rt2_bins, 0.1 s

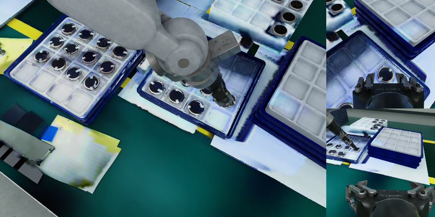R 297 -350 165, 78 19 -60, 26 -97 3, 102. L 571 -85 51, 39 -35 -85, -67 -75 0, 53. Camera 198 -114 650, 37 23 -90, 54 -84 0

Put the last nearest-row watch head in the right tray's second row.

0 128 128 128 128 128 128 0 121 135 136 128 128 128 124
